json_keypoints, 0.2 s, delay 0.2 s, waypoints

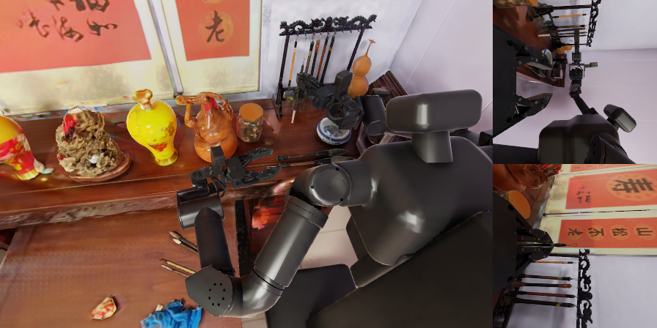R 544 121 550, 90 44 0, 44 -90 -1, 8. L 213 272 490, 24 -97 0, -97 -24 -1, 64. Camera -285 424 1173, 58 -7 -81, -12 -99 0
{"right": {"points": [436.8, 67.9, 549.8, 538.2, 133.8, 549.9, 550.7, 108.4, 549.7]}, "left": {"points": [183.9, 388.8, 489.7, 172.7, 262.2, 489.6, 253.9, 282.7, 490.2]}}

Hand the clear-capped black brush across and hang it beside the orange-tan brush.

{"right": {"points": [456.3, 66.7, 552.0, 564.0, 120.8, 552.2, 571.4, 102.2, 552.1]}, "left": {"points": [183.7, 389.3, 489.7, 172.0, 262.7, 488.8, 253.4, 283.0, 490.2]}}
